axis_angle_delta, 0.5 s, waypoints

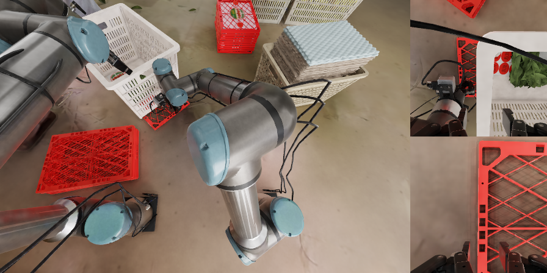R 557 148 46, 3 1 -100, 72 69 3, 43. L 545 287 350, 26 -28 -92, 73 69 0, 52. Camera 64 -2 756, 40 -4 -91, -3 -100 3

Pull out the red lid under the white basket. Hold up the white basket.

right position: 0.2 0.4 -3.1; rotation: -0.02 0.01 1.00 0.3; gripper: 4.2
left position: 1.3 -1.5 -4.6; rotation: 0.14 0.43 0.89 0.2; gripper: 5.2
